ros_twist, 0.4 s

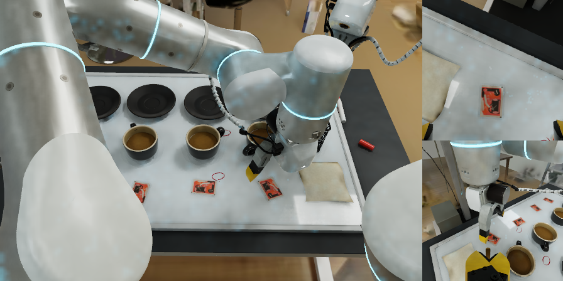R 714 -255 278, -63 42 -65, 58 82 -3, 4. L 579 -142 91, 0 1 -100, -33 94 1, 120. Camera 68 42 831, 64 -3 -77, -3 -100 1

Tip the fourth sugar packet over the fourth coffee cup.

right_twist: {linear: {x: 0.000, y: 0.000, z: 0.000}, angular: {x: 0.00, y: 0.00, z: 0.00}}
right_gripper: {position: 0.000}
left_twist: {linear: {x: 0.005, y: 0.004, z: 0.000}, angular: {x: 0.00, y: 0.00, z: 0.01}}
left_gripper: {position: 0.121}
